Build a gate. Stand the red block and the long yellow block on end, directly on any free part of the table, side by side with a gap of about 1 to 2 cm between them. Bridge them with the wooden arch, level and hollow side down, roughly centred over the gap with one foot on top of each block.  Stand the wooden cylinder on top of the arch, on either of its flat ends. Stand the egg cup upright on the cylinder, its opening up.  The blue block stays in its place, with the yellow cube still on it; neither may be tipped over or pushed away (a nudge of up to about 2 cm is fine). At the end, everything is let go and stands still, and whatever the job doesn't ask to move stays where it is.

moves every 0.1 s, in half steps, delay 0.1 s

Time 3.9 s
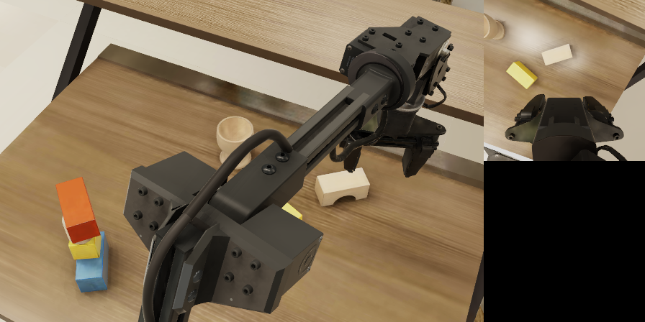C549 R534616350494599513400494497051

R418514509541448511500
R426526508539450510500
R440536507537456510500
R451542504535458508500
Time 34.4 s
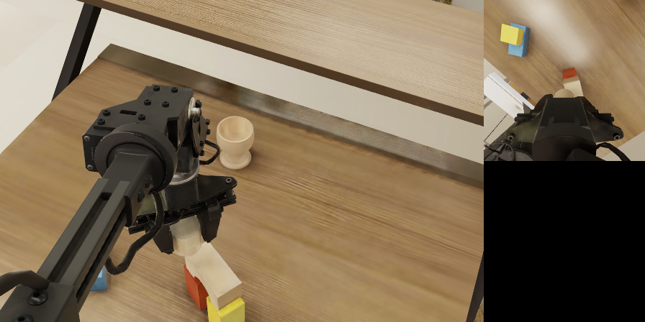C549 R489617325499600499406499467030

R522528491502508500490
R509518497
R504508499
R502504498
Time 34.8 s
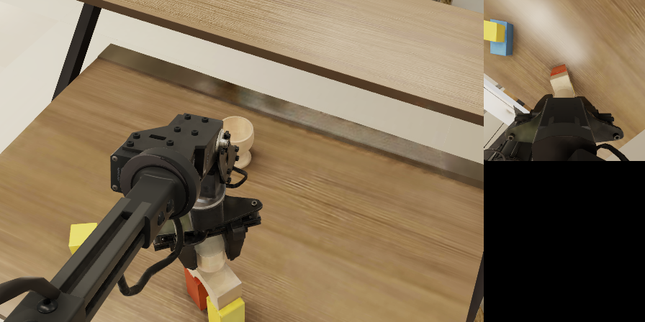C549 R493621324500600502404501471030

hold
hold
hold
hold
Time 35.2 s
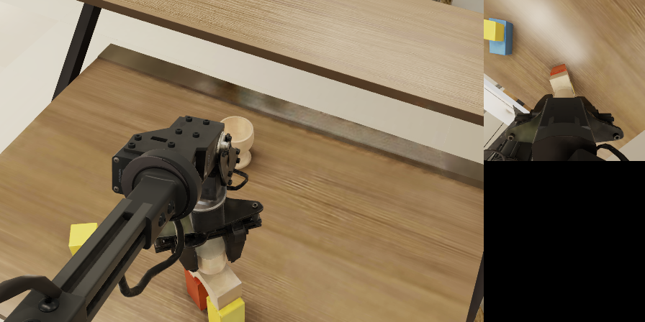C549 R493622324500600502404501471030

hold
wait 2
R500504500
R502508498
R502512498
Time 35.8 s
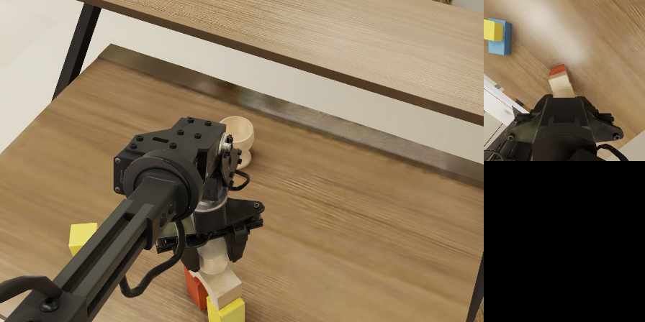C549 R493622324500600502404501471030

R500512498
R500510498
R498510500
R500506500
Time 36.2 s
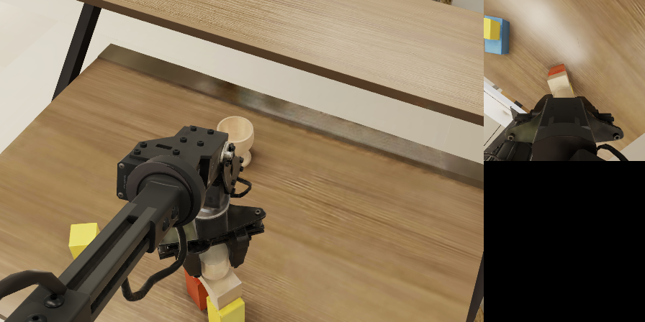C549 R494624324500600502404501471030

R498504500
R498502500500500502522
R500502500500500502522
R498502500498500502516
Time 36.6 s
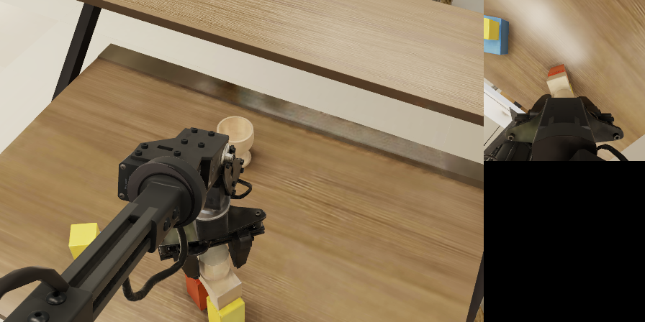C549 R494625324500600502404501471041

hold
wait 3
R498490500
R500482500
R500460500
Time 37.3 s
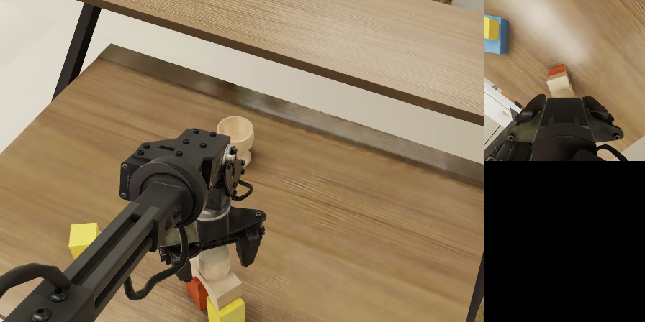C549 R494625323499600500404500471050

R501436504
R502434539507500497500
R503438571507498497500
R500468599502498498474
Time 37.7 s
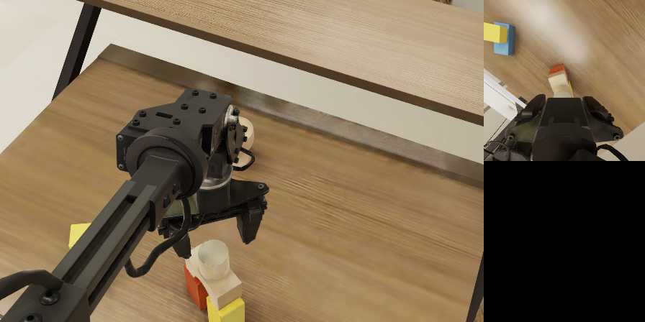C549 R495613329500600503404501472050

R498500613496498499474
R495524617494496499484
R495534617494494499500
R496542613494494499500
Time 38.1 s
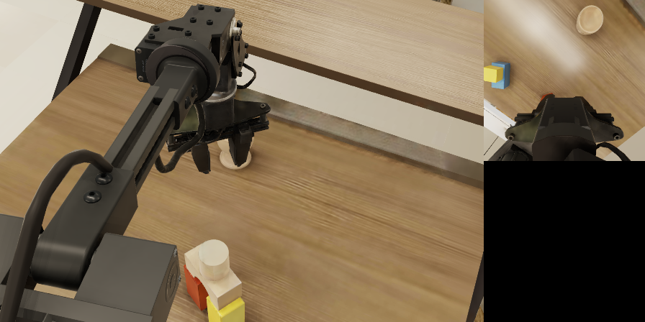C549 R495613349500600503404501470025

R497548609494496499500
R496558601494496499500
R497566593494498499500
R497572566492498499500
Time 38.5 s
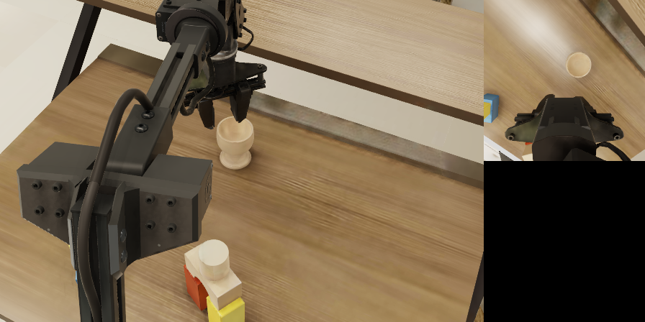C549 R495620370500600503405501468025

R497574546494498499500
R496554522
R496534510
R499512506
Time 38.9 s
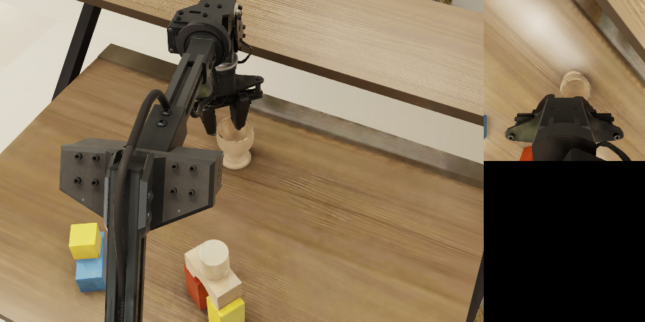C549 R495632377499600498406499467025

R498504502
R498500502
hold
R498498502
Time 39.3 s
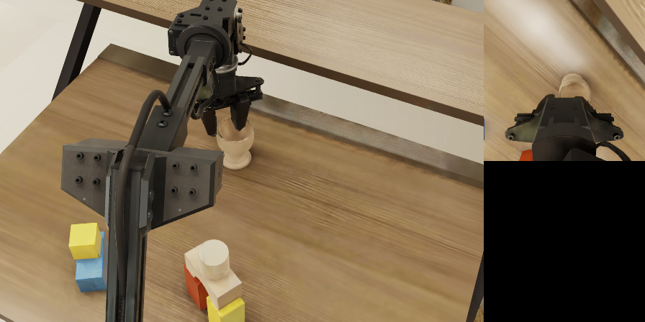C549 R495633378500600499406499467025

R498498502
hold
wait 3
R498508502
R496516501
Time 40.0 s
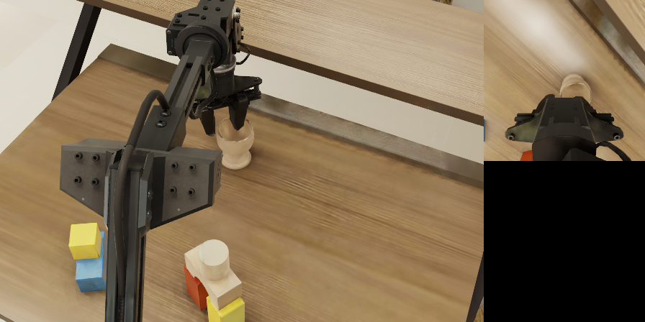C549 R494633378500600500406500467025

R498526500
R498532498
R501530496
R499526496
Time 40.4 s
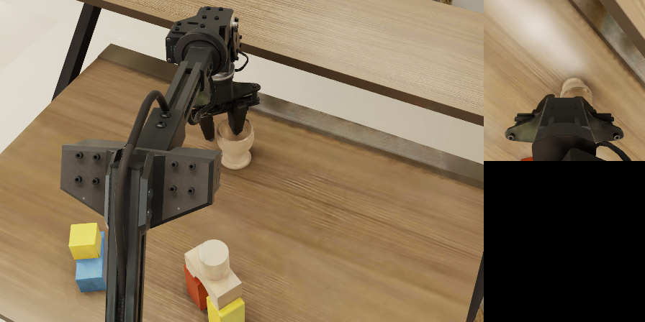C549 R494636378500600501406500467025

R500518498
R500512498
R500508498498500500475
R500506498498500500475
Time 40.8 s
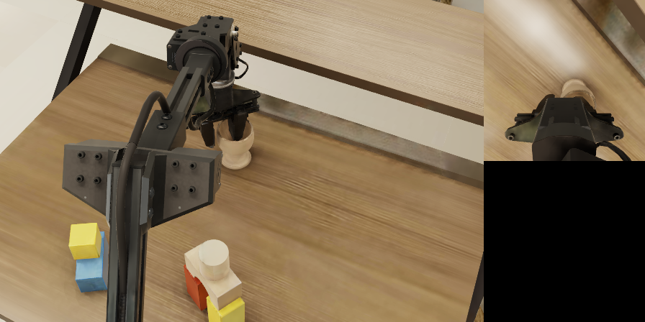C549 R494639378500600500406500467019

R500504498498500500487
R500504498498500500490
R500504498498500500490
R500504498500500500490
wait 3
R500484498
R500468498
R498434473
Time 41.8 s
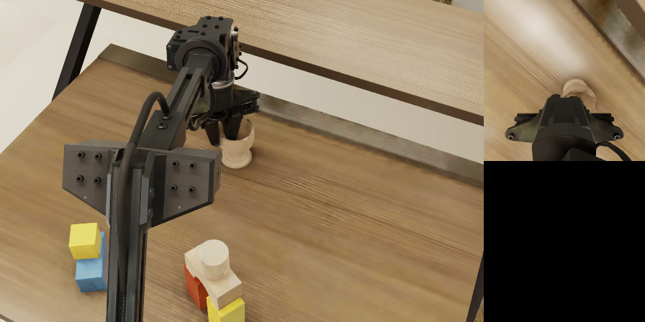C549 R494639378500600500405500467011

R498404451
R497384431509500497490
R497380420513500496490
R498386411513500496490
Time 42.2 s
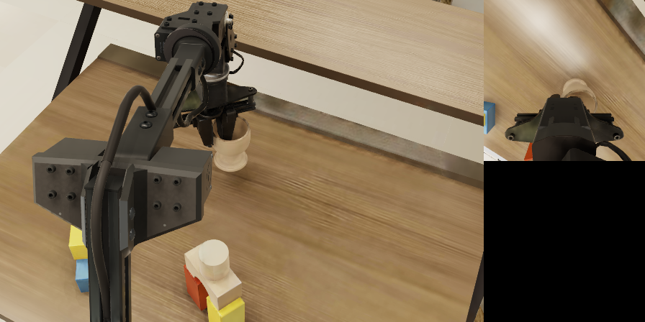C549 R492627367499600497406498467011

R499392407513500496490
R498398400511500496490
R497404396511500496490
R497412392513500496490
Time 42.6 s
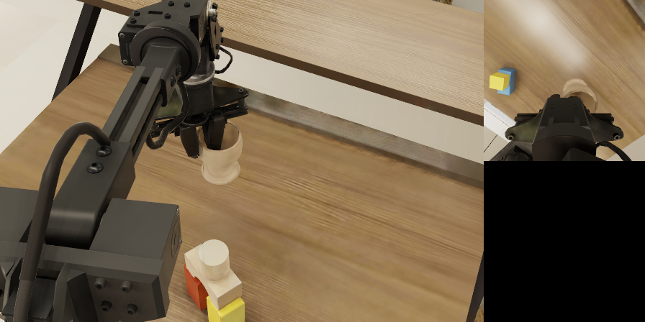C549 R490611349500600500406500467011

R498418388513502496490
R501440393511502496490
R500462401511500496490
R502500438509500497490
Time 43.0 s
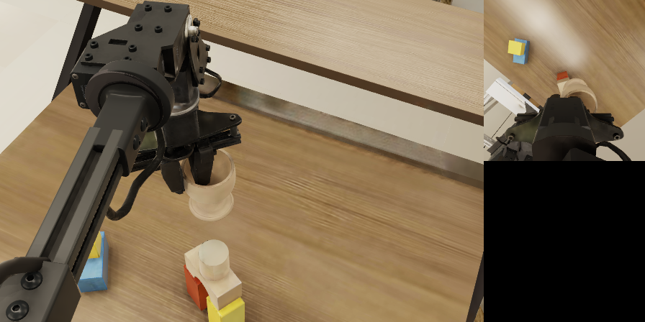C549 R488601329501600503405502468011

R502528472507500497490
R505528493
R505516495
R504502499
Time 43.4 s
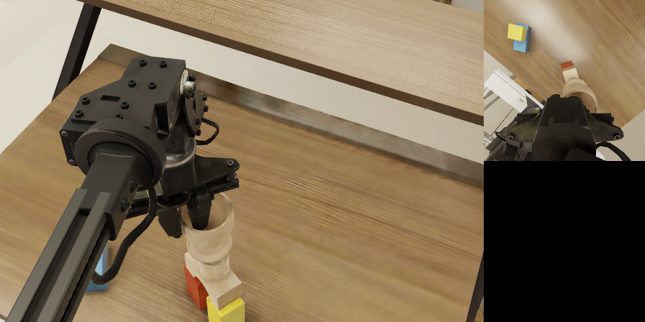C549 R488606323502600503405503468011

R504496499
R506492501
R506492501
R504492501
R502492498
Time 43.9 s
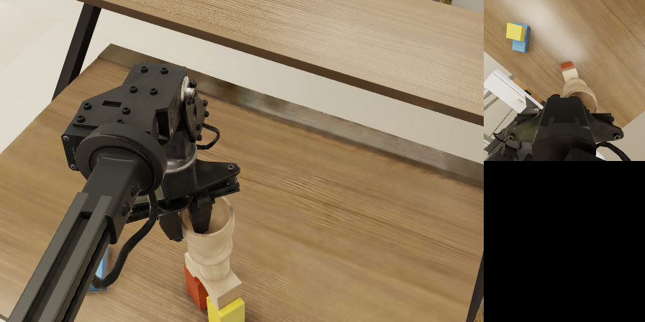C549 R488607322502600503405503468011

R502494500
R502496500
hold
hold
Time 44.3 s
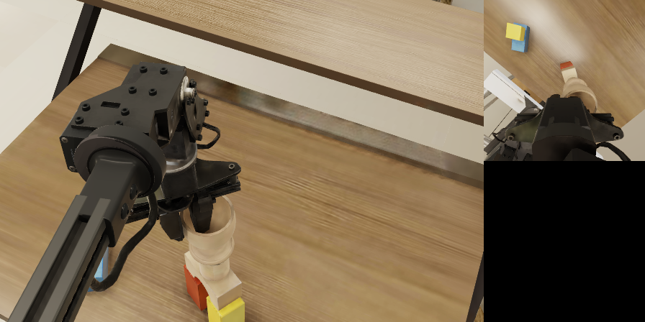C549 R488606322502600504405504468011

R502504502499500504490
R502510502497500508490
R500514500497500508490
R498516502496502510490
R496516501497502508490
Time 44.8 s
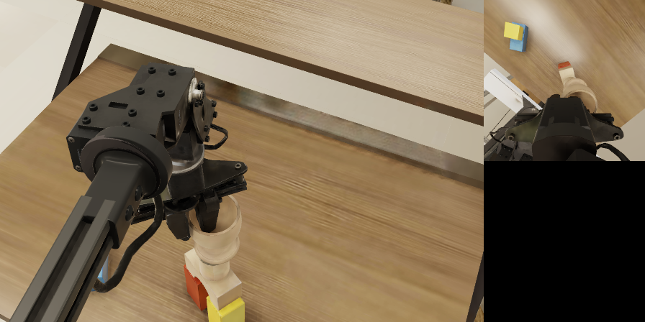C549 R490606322502600505406503467011

R496518499495502505490
R494516499495500505490
R494512499
R496510499497502504514
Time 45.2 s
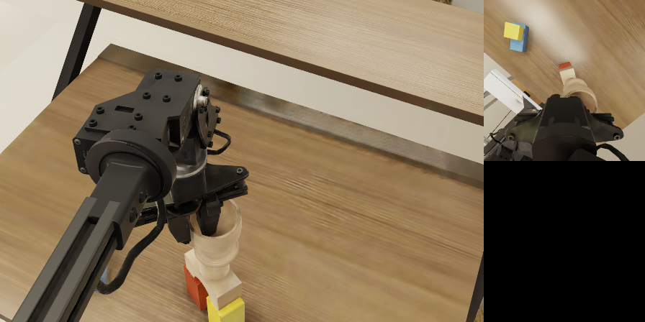C549 R490608322501600505406502467011

R496508499497502504514
R494508501497500504512
R494508499
R496506499
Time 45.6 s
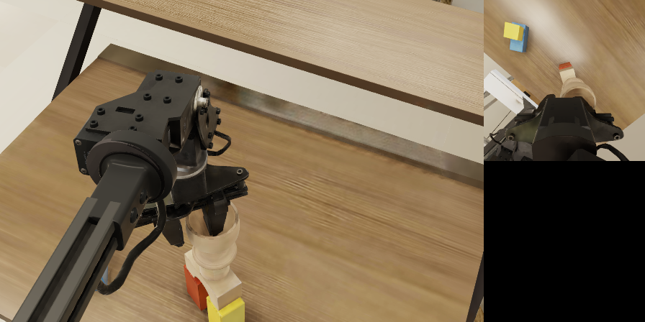C549 R490608322500600505406502467023

R498504500
hold
hold
R498488500
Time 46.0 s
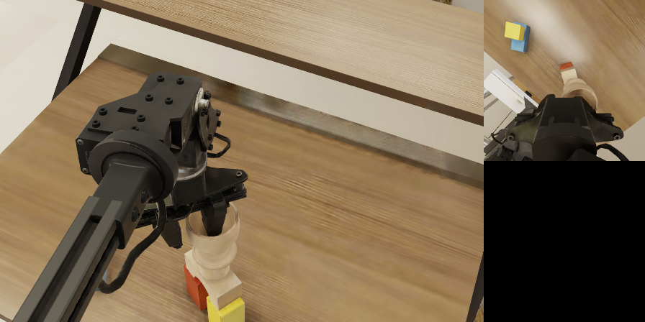C549 R489609322499600504406501467024

R500476500
R500450502
R499426504
R501424504504502501527
R502434502504502499527
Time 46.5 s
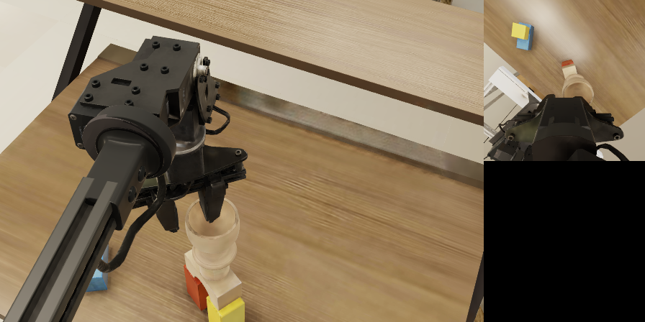C549 R489600322499600502406499467029

R502456500502502498516
R500470500
R500482500
R502488500
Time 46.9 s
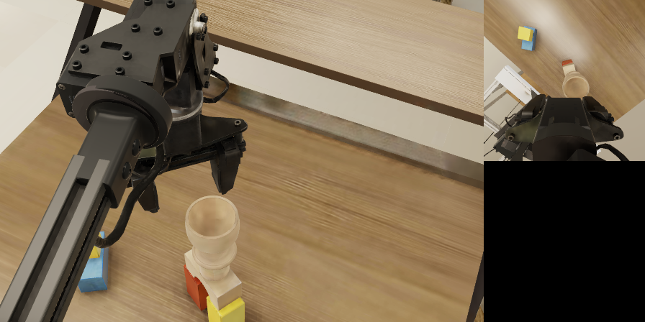C549 R489593322498600503406499467050

R502492498
R500492498
R500492500
R502492500
R500494500
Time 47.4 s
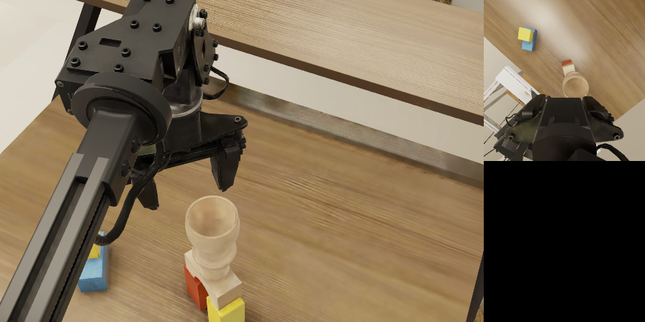C549 R489593323498600503406500467050

hold
hold
hold
hold
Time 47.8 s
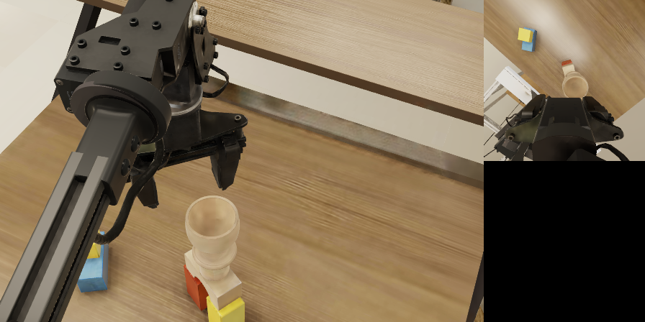C549 R489592323499600503405500468050

hold
hold
hold
hold
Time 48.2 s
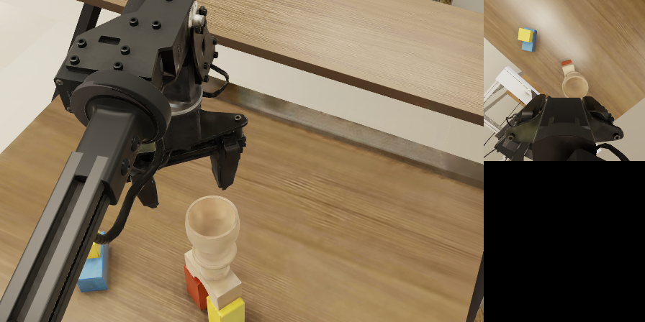C549 R489592323499600503405500468050

hold
hold
hold
hold
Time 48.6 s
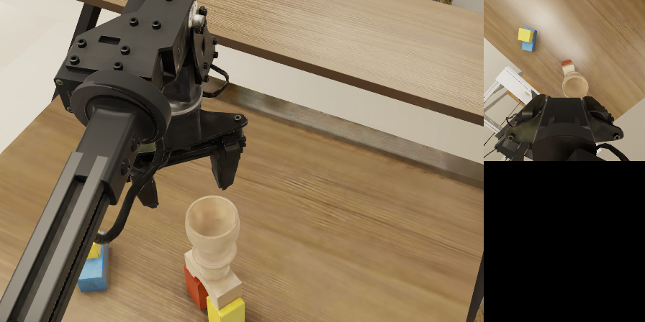C549 R489592323499600503405500468050

hold
hold
hold
hold
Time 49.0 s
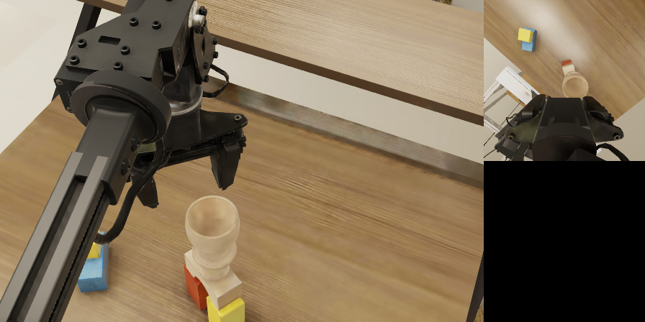C549 R489592323499600503405500468050

done
